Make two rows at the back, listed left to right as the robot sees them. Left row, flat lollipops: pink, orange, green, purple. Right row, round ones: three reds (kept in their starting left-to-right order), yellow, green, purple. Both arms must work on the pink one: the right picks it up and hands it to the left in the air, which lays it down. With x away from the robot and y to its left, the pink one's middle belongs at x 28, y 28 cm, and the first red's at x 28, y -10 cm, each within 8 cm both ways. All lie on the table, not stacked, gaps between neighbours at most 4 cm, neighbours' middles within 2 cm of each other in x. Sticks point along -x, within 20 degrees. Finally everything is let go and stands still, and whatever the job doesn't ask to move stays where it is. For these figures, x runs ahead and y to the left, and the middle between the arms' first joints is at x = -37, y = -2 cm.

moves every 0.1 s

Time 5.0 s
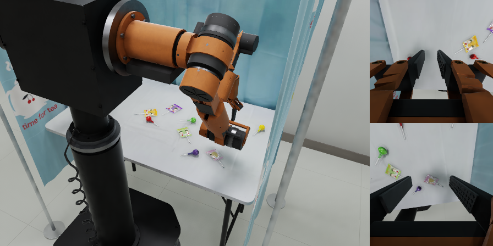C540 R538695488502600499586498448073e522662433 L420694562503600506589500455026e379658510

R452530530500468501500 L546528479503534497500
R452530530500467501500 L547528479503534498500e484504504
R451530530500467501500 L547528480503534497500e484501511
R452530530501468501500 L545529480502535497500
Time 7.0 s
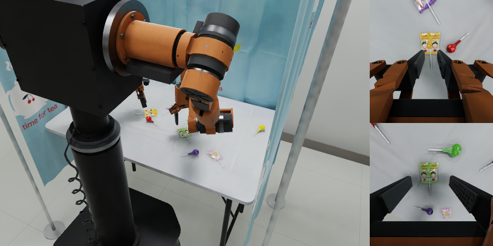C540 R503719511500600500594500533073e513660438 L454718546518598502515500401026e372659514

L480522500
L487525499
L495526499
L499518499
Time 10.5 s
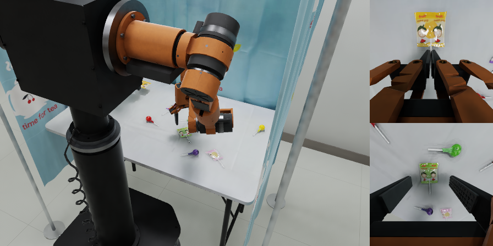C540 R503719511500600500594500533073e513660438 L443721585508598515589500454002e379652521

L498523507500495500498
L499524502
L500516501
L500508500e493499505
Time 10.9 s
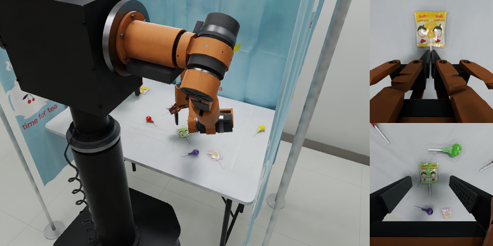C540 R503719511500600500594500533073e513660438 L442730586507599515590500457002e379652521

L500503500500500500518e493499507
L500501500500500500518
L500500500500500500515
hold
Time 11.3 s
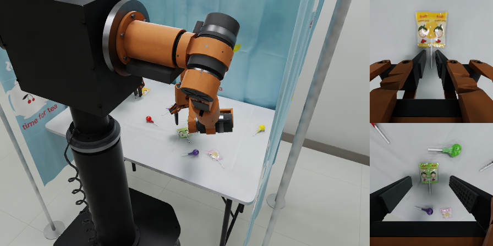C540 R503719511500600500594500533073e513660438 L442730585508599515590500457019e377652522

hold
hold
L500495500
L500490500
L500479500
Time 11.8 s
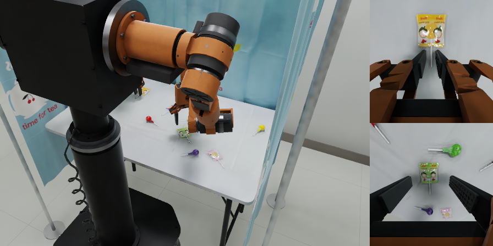C540 R503719511500600500594500533073e513660438 L442727585507599515590500457019e377652523

L500470500
L500477501
L500487500e495497507
L500494500e495498506
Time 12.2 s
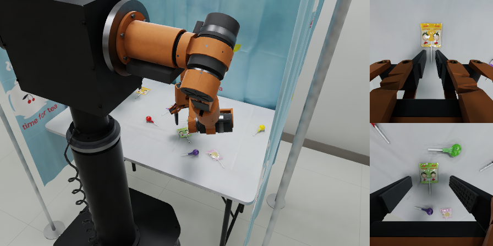C540 R503719511500600500594500533073e513660438 L442719585508599515590500457019e377650525

hold
hold
hold
R500499500e498501499
R502497499502498501500e494502495
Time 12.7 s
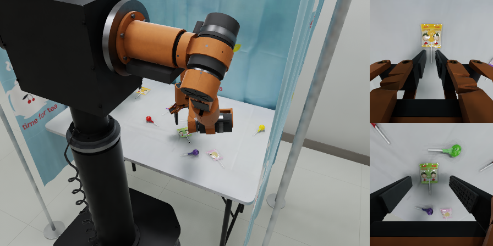C540 R503718511500600501594500534073e512660438 L442718585508599515590500457019e377650525

R505495497503496502500e490505489
R511494493503496502500e485506486
R517494488504496502500e481507482
R524497480503496501500e478507478
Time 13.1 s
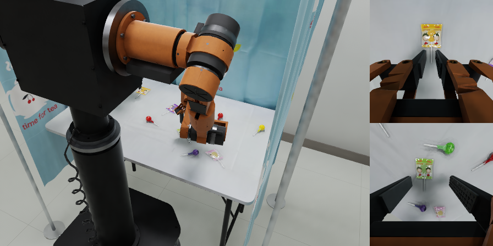C540 R510715508498600506591499541073e506663432 L442718585508599515590500457019e377650525

R531500471e477506478
R535503462499500499500e478505477
R536506455498500498500e479504477
R533508451496501499500e481503479
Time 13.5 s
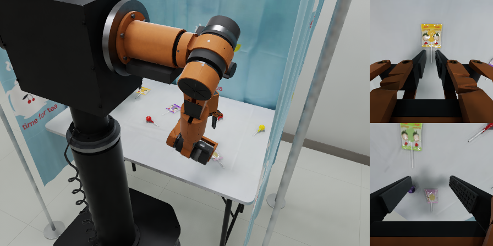C540 R525717491500600505590498544073e497665423 L442718585508599515590500457019e377650525

R528509452495502499500e485502483
R521507461496502499500e488501486
R511504476e493500492
R504502490e497500496
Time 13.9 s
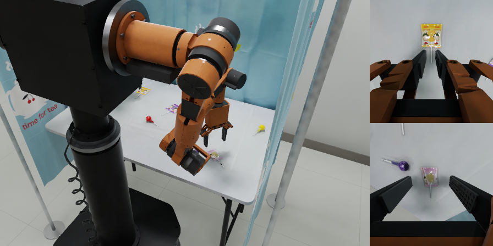C540 R532719477501600501591499542073e493665418 L442718585508599515590500457019e377650525

R501501497
hold
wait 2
R500503499499500500487
R501507498499500500487
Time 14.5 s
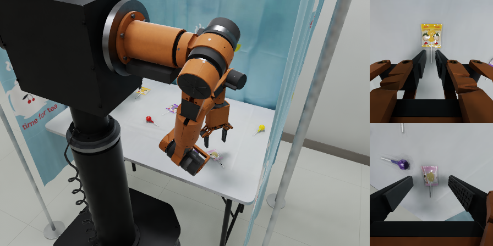C540 R532719477501600500591499542070e492665417 L442718585508599515590500457019e377650525

R501516497500501500491e511507486
R501523496e514509481
R503524496
R501522498
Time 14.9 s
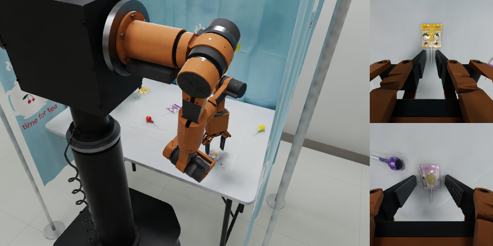C540 R533728476501600500591499541058e496668412 L442718585508599515590500457019e377650525

R500515499
R500508499e511504493
R500503500500500500473e511504494
R501501499499500499473
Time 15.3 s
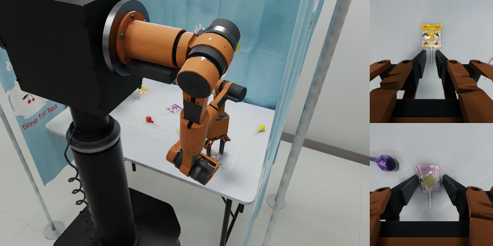C540 R533732476501600500591499541047e498669409 L442718585508599515590500457019e377650525

R500500499499500500481
R500500500500500500489
R500500500500500500489
R500500500500500500489
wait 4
R500493500 L502499495501502500515
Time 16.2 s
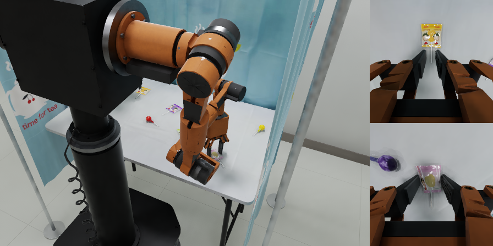C540 R533731475501600500591500541043e498669410 L442718585508598516590500457021e376651525

R500485500 L504497490501504499515
R499473501 L512493473502511499510
R499464502500502500490e511500511 L518490458504517498500
R491475512500511500490e503497517 L522489449504520497500
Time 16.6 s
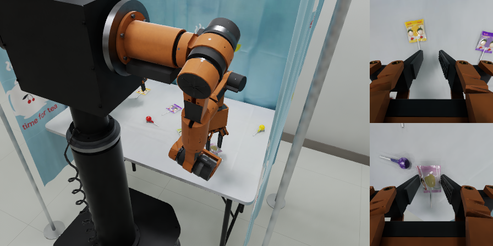C540 R531721476500600499593500536043e499668414 L449714572514597518580500440033e374655520

R484489521499519499490 L523489446503521497500
R475493530498526499490 L523488446503522497500
R470493536498531500490 L523487446503522497500e494508491
R468492537498531501490e488484532 L523487446503521496500e496507490
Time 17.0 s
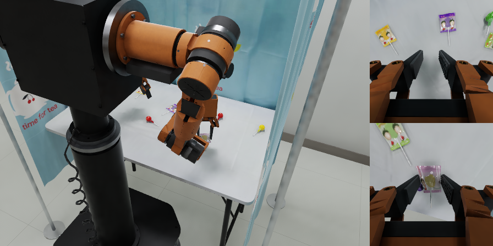C540 R521717489500600496600500493043e490661427 L459708549525595516555500417033e372659514

R469493537498532500490e496486529 L524487446503522495500
R470493537498531500490 L523488449502520496500
R469493537499531501490 L521488452501519496500
R468493538499532501490 L513492469500512497500e507506483
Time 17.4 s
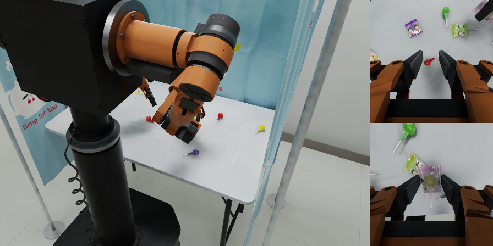C540 R508715504497600493583499445043e487653439 L468703528534593511529500404033e372661510

R468493538499531501490e507485526 L507496484500506499500e508506481
R470492537499531502490e514487525 L503498493
R471493537499531502490
R473494536499530502490
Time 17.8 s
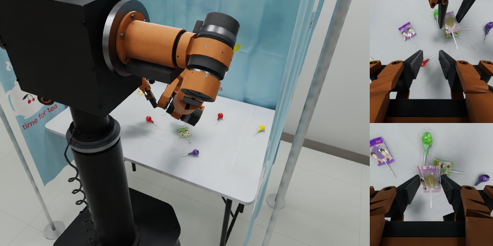C540 R495713520491599495545499411043e489647450 L470702525535593509525500403033e374663506

R473494533499528502490 Le502503492
R482495522500518501490 Le503503490
R491497512501508500490
R497499505500503500490e508500503
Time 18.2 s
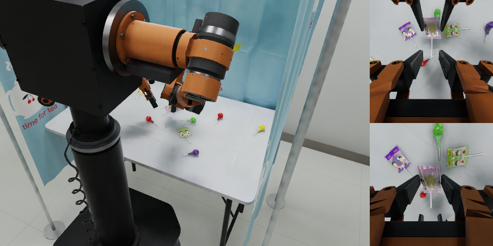C540 R487711529488599498523500403043e492643455 L469702525535593509525500403033e375663504

Re507501502
hold
hold
hold
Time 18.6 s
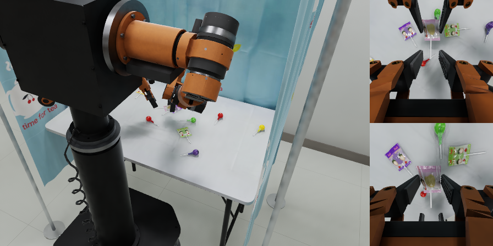C540 R487711529488599498524500403043e493643456 L469702525535593509525500403033e375663504

hold
hold
L501501500500500500489
L502502501500500500489
L503505501500500499492
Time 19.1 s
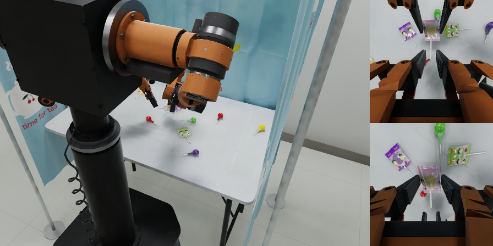C540 R487711529488599498524500403043e493643456 L470702525536593509525500403021e375663503

L505509501
L506513502
L506515502
L504511501
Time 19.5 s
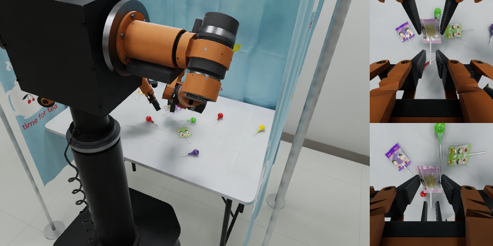C540 R487711529488599498524500403043e493643456 L472707526536593509525500403021e375664503

L502506500
L501502500500501500486
L500501500500501500486
L500501500500500500493e503501495
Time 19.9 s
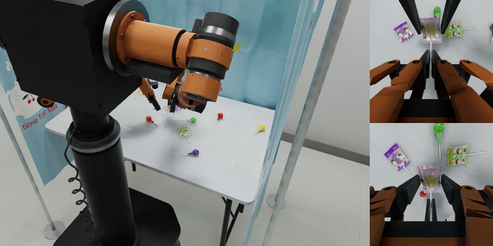C540 R487711529488599497524500403043e493643456 L473708526536593509524500403003e374664502

Le504501495
hold
hold
L500500501500500500496
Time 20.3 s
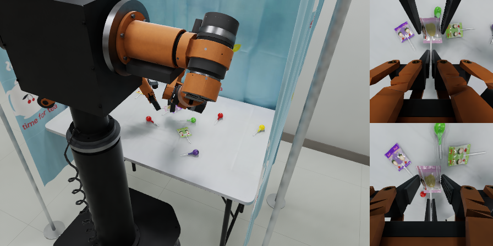C540 R487711529488599497524500403043e493643456 L473708526536593509524500403003e375664502

hold
hold
hold
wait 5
R499500500500500500516
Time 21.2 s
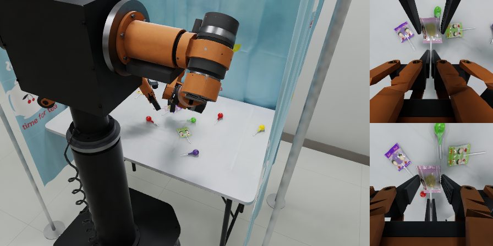C540 R487711529488599497523500403044e493643456 L473709526536593509524500403003e375664502

R499500500500500500516
R500500500500500500513
hold
hold
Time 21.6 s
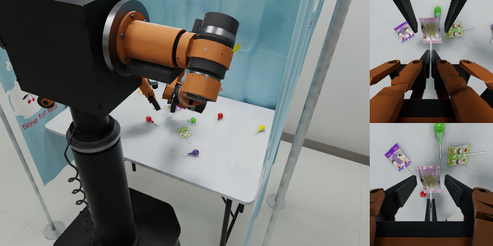C540 R487711529488599497523500403057e493643456 L473709526536593509524500403003e375664502

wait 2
R500493501
R500487500
R501486499500497500500 L497501504500498500498
R502488498500494500500e516503502 L494501508500496500498
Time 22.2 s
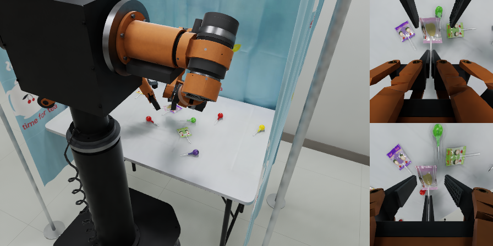C540 R487707528488599496526500404057e494643456 L472709527536593509526500403003e374664502

R505498493501483499512e522508499 L483503524500491500498
R511508489501472497512 L472505538500486500498
R511511488501469497509 L467506545500483500498
R511511487501467498500 L465506547500482500498
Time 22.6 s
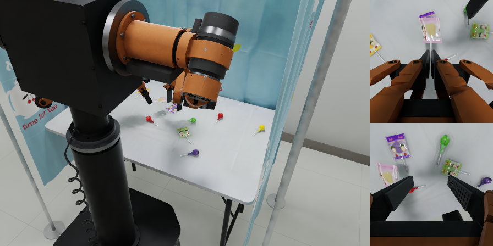C540 R490708526493600495559500419068e500645456 L462711541534593516543499410003e369665503

R511512486502466499500e522514490 L464506548500482500498
R511512486502467499500e524514489 L464506548500482500498
R512512486502467498500 L464506548500482500498
R511512487502466498500 L464506549501482500498
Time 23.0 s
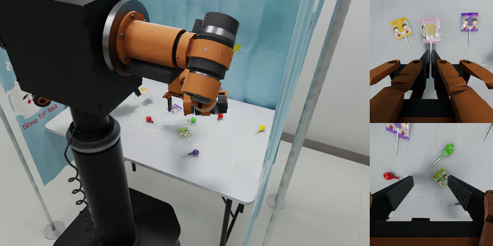C540 R495713520498600496595500468068e510652450 L444714564528593525569499428003e361666505

R511512486502467499500 L464506549501482500498
R511511486502467500500 L464506548500482500498
R510511487502468500500 L466507546500483500498
R510511488502470500500 L468508544500484500498
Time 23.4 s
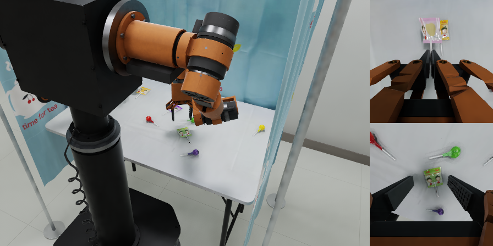C540 R499718514500600499598500519068e518657444 L429717585520593532586499449003e359664508

R508508491502480500500 L478514530500489500498
R505505495501490500500 L488520516501494500498
R502502498500495500500 L495523507
L499524501
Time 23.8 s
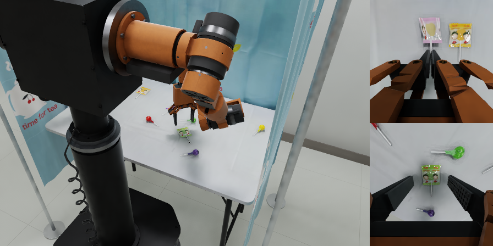C540 R501719512500600500594500533068e522658441 L424724592517592534590499457003e358664509

L500516499
L500508500
L500503500500500500518
L500500500500500500518
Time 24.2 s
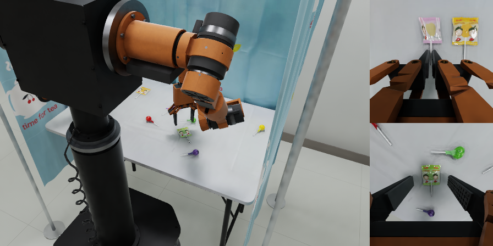C540 R501719512500600500594500533068e522658441 L424729592517592534590500457011e357664509

L500500500500500500515
hold
hold
hold
R500503500
